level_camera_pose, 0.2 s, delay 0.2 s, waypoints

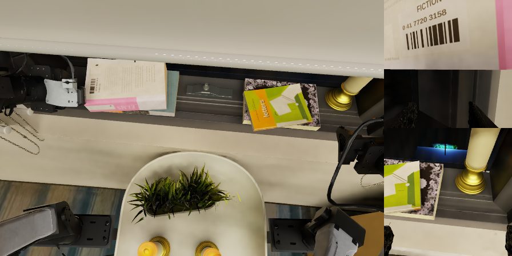R 353 468 205, 1 52 85, 100 -1 -1, 94. L -308 529 357, 31 76 57, -6 61 -79, 47. Camera 708, 0 91 42, 100 0 0
R588617301501552585600499499094 L423632339531576557494561421047

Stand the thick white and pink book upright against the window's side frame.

L423631340531575558493563422046
